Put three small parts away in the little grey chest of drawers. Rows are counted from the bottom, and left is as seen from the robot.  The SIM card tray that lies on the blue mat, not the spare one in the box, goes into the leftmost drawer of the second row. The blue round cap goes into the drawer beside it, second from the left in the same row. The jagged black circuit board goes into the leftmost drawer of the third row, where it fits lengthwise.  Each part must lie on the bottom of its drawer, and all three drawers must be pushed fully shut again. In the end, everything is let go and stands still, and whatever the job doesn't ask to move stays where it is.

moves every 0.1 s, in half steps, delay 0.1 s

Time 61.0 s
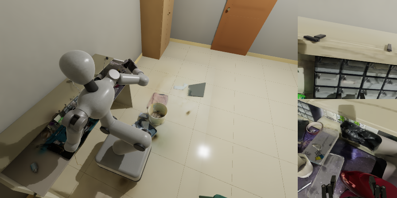C549 R389774570420558489486499599070e481727508 L298796474414520547543480588040e354761368

L493500503
L493500503
L493500503
L496500502502500499492
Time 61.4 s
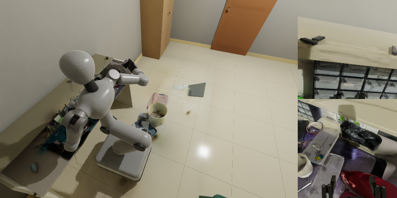C549 R389774570420558489486499599070e481727508 L296796474414520547543480588040e354761368

L500500500502500499492
L502502499500500500484
L502502499500500500486
L503500501500500500490
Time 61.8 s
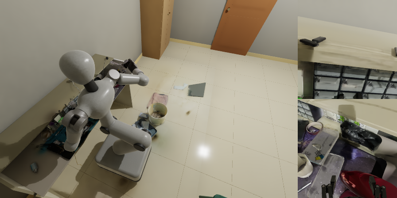C549 R389774570420558489486499599070e481727508 L296796474414520547543480588031e353761368

L503500501500500500492
L503500501500500500492
hold
hold
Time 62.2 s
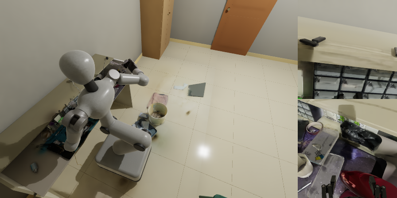C549 R389774570420558489486499599070e481727508 L296796474414520546543480588031e354761368

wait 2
L511500495
L520500491
L527500491
L525500492
L525500492
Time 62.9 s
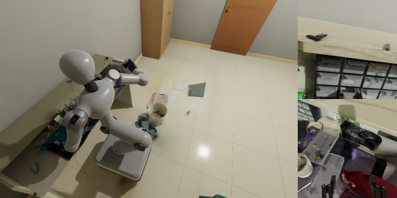C549 R389774570420558489486499599070e481727508 L301796473413520546542480588031e355762367

L524500490
L517500493
L515500494
L517500493e522508491
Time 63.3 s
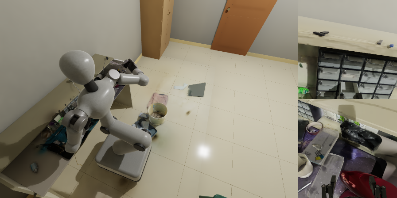C549 R389774570420558489486499599070e481727508 L304796472414520546543480588031e357762365

L517500493e526508489
L515502494
L513502495
L513500495
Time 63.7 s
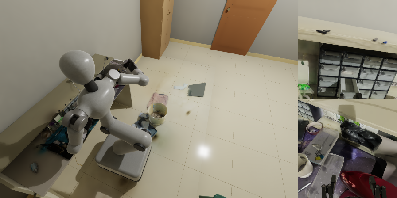C549 R389774570420558489486499599070e481727508 L307796470414519546543480588031e360764364

L513500495
L507500497500500500514
L502500499500500500510e513504495
L499502498500500500507e511504495
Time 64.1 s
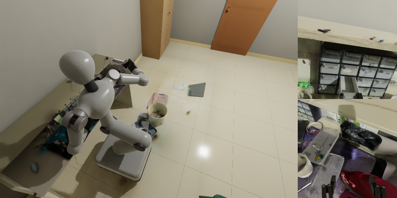C549 R389774570420558489486499599070e481727508 L309795470414519547543480588040e361764363

L498504496
hold
hold
L507492495500500500494
L512482493500500500494
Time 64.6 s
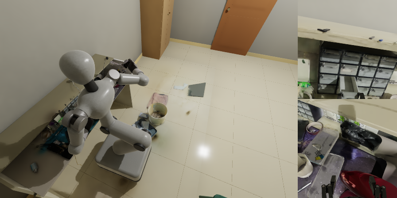C549 R389774570420558489486499599070e481727508 L309795470414519547543480588038e362764363

L517478493
L515484494
L509492496e518504492
Le517504495
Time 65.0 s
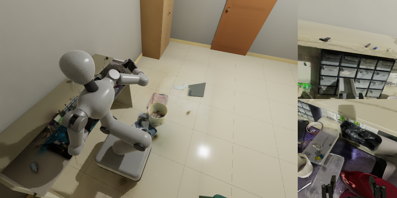C549 R389774570420558489486499599070e481727508 L312791469414519547543480588035e363764361

L501504497
hold
hold
L504502498499500498500e507502497
L513506490497500493500e525504487
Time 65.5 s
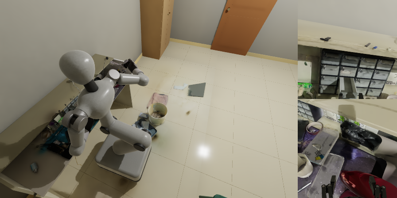C549 R389774570420558489486499599070e481727508 L312792468414519547543480588035e365765360

L527514476494498485500e547506473
L534522457493498479500e570506461
L540528440489498474500e589502449
L539530418486496471500e604492443
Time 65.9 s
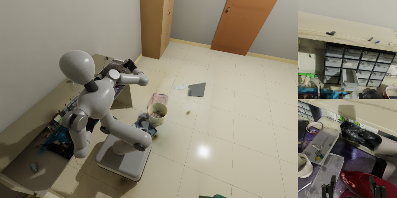C549 R389774570420558489486499599070e481727508 L317794463416531545541479589035e375765355

L539530403483494470500e613482439
L538530384479494472500e615468438
L539528372476496473500e612456437
L539524366474496474500e605446440
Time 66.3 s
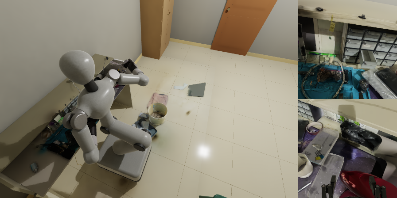C549 R389774570420558489486499599070e481727508 L326800441425554537535486593035e398760342

L538516369475496476500e595440447
L537510378476498480500e580438453
L533506395478500483500e564442462
L526502419482502488500e547452471
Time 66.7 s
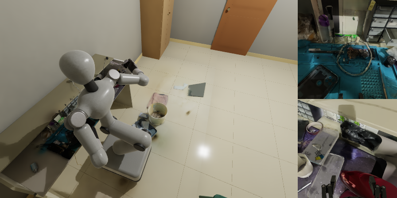C549 R389774570420558489486499599070e481727508 L332802417433570526533497594034e414750333

L516500450488500492500e527470482
L508500477e511486491
L501500493
hold
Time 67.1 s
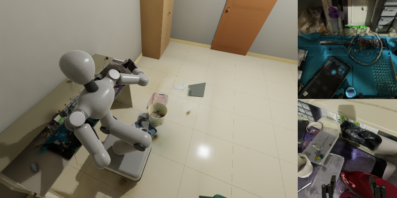C549 R389774570420558489486499599070e481727508 L334802411436573522533500594034e418745331

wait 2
L496506500
L491510504
L487510505
L487508505
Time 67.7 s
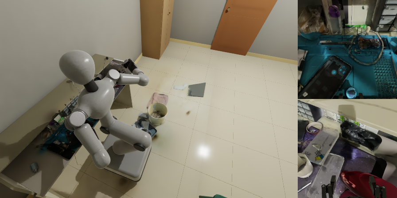C549 R389774570420558489486499599070e481727508 L333803412436574522533501594034e418746332

L487508505
L489508505
L491508504
L491508504
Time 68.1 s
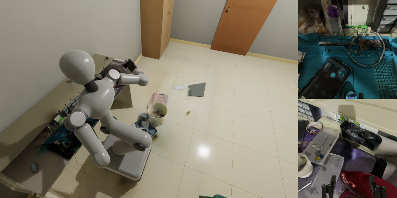C549 R389774570420558489486499599070e481727508 L331805412436573522533501594034e417748333

L493506503
L493504503
L496506502
L498508501
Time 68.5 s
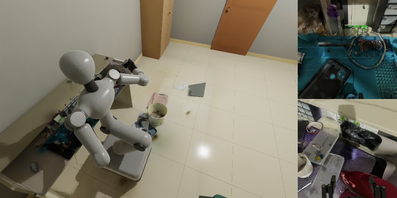C549 R389774570420558489486499599070e481727508 L330806413436574522533501594034e416749334

L498510501
L498510501
L498508501
L498508501
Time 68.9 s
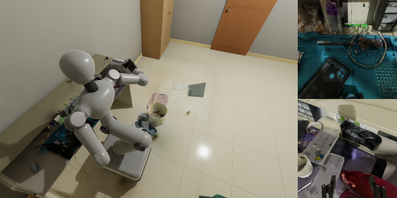C549 R389774570420558489486499599070e481727508 L330808413436574522533501594034e416749334

L498510501
L498510501
L498506501500500500493
L499506498500502500493
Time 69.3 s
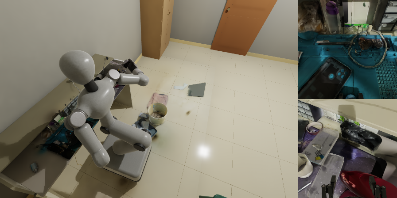C549 R389774570420558489486499599070e481727508 L330808413436573523533500594032e415750334

L501506497500500500486
L500504496500500500486
L501504497498500501490
L501504497499500498493
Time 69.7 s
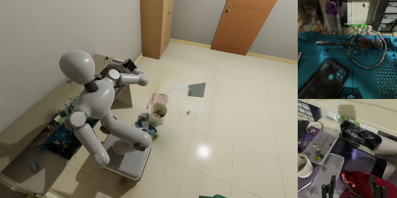C549 R389774570420558489486499599070e481727508 L329809413435573523533500594025e415750334

L501504497499500498493
L502504499
L502504499
L501504497
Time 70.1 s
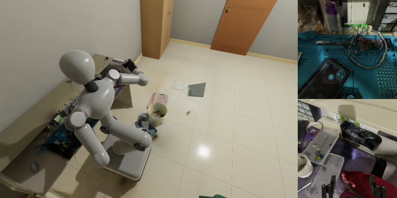C549 R389774570420558489486499599070e481727508 L329809413436573523533499594025e415750334

L502504499
hold
hold
L501504497
L501504497
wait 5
L502496499
L500488500
L497476503
L495468509
L493466509
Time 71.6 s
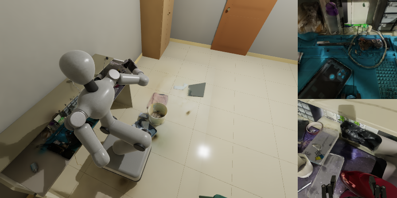C549 R389774570420558489486499599070e481727508 L330807413436574522533501594025e415750334

L494466511
L494464511
L495466513
L496478510
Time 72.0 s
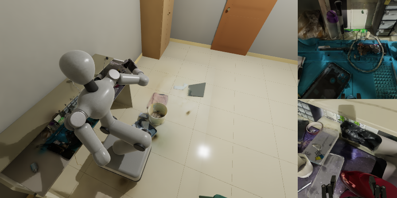C549 R389774570420558489486499599070e481727508 L329800414436574522533501594025e416750336

L497488508
L499494503
L499494503
L499496503
L497496503
L499496503
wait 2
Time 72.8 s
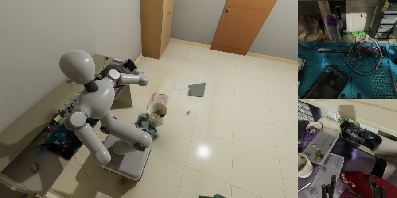C549 R389774570420558489486499599070e481727508 L328799415436574522533500594025e416751337

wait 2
L498500510501502502490e494504501
L492498532505506502490e477514503
L484494559510512502490e456528508
L478490586514518503490e432538514
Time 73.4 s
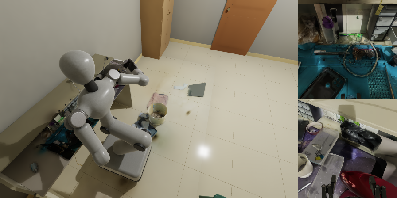C549 R389774570420558489486499599070e481727508 L327798421437572528537497593025e410754338

L472484603515524505490e410544519
L468480614514528507490e393542524
L464476615511530511490e377536528
L461474612509530511490e368526532
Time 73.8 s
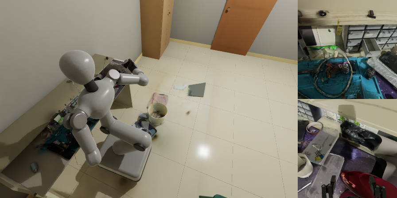C549 R389774570420558489486499599070e481727508 L323795443442567547554489583025e392761342

L457472603505530511490e362514533
L451474588499528513490e364500534
L445474571495524515490e370486531
L445478556495520513490e381476527
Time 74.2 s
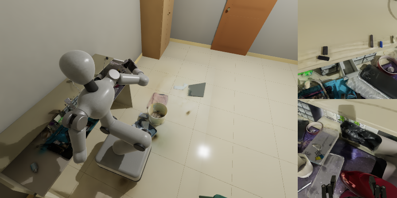C549 R389774570420558489486499599070e481727508 L315791462448562559570491571025e367762347

L444478541494516511490e396470522
L447482529493512509490e416468518
L456484519493508509490e439474515
L473490507494504507490e465482509
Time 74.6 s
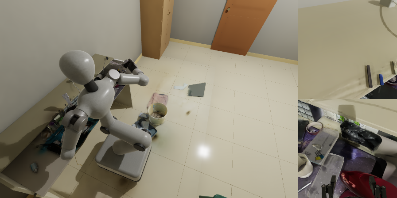C549 R389774570420558489486499599070e481727508 L307788468450562561576497565025e351757351

L488496503e486492502
L496500500
hold
hold
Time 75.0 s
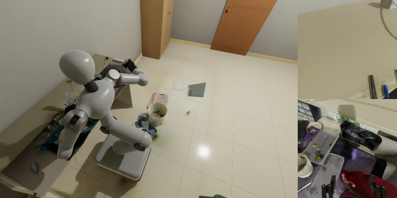C549 R389774570420558489486499599070e481727508 L305787469450562560577500564025e347756352

hold
L495504504
L492506508
L494504511
L494502511
L496502510
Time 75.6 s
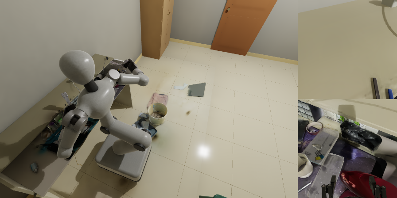C549 R389774570420558489486499599070e481727508 L303788470450562560577501564025e346756353

L495502509
L495502509
L495502509
L495502509
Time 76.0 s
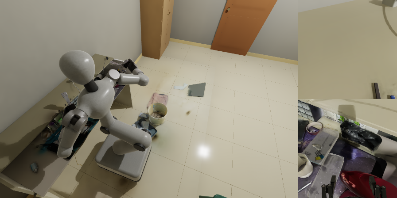C549 R389774570420558489486499599070e481727508 L302789472450562560577501564025e346756355

L496500506
L497502503
L497506503
L497508503
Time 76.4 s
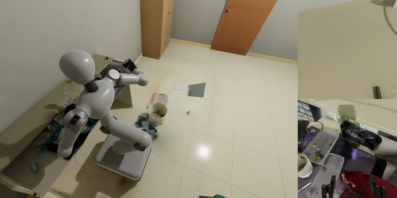C549 R389774570420558489486499599070e481727508 L302790472450562560577500564025e346756355

L497506503
L499506503
L500506504
L499504503
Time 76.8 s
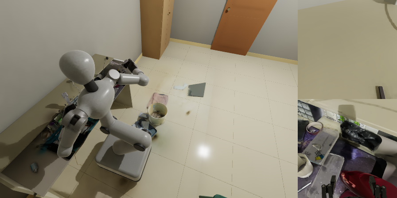C549 R389774570420558489486499599070e481727508 L301791473449562560577501564025e345756356

hold
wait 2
L499500503
L501504502
L501502502500500500514
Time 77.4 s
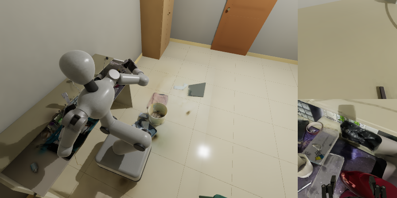C549 R389774570420558489486499599070e481727508 L301792473449562560577501564025e346756356

L500502500500500500505
hold
hold
hold
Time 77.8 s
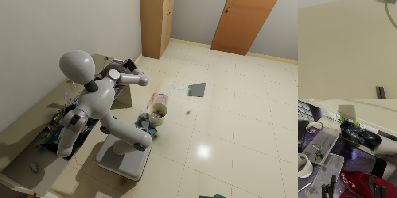C549 R389774570420558489486499599070e481727508 L301792473449562560577500564030e346756356

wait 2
L504494498
L506488499
L509482496
L510480493
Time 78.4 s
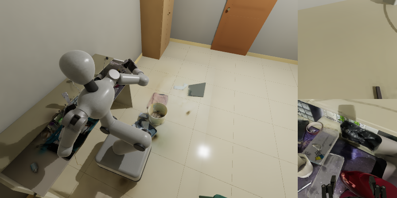C549 R389774570420558489486499599070e481727508 L302790473449562560577501564030e346756356

L516480491502500499492
L521482489502500499492
L523484488500500500484
L523484488500500500486
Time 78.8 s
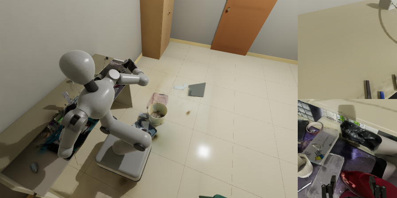C549 R389774570420558489486499599070e481727508 L305787471449561561577500564021e347756354

L523484488499500498491
L516488491
L507494497
hold
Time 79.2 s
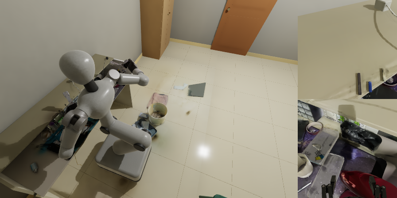C549 R389774570420558489486499599070e481727508 L309784470450562560577500564009e348757353

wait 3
L500500500501500502500e499498498
L502504506504500505500e492496497
L505510511507498506500e485490495
L508518514508498509500e477486497
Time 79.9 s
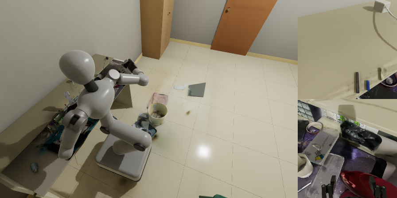C549 R389774570420558489486499599070e481727508 L310785471448559562576499565009e347756352

L509522511510498513500e472482497
L511526506511498515500e471480493
L511528500513500514500e469478494
L510530493513500514500e470476491
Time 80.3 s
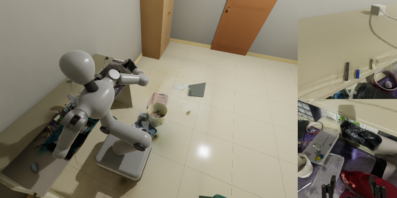C549 R389774570420558489486499599070e481727508 L312789473442548566575500566009e342752351

L508530483512500512500e471476493
L509528481511502511500e475476491
L504524479509502511500e479480492
L502518480506502508500e484484494
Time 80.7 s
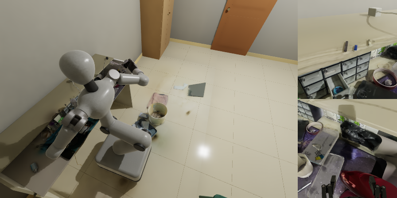C549 R389774570420558489486499599070e481727508 L314794470439537570575499566009e338748350

L501512487504502505500e490488496
L498504494e495494498
hold
hold
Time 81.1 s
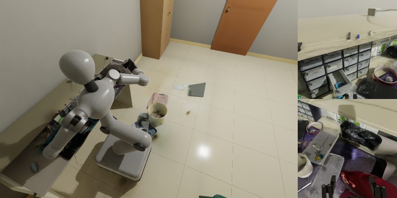C549 R389774570420558489486499599070e481727508 L314796468439535571576500565009e336747349

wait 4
L488500503
L477500508
L472498510
L472496510
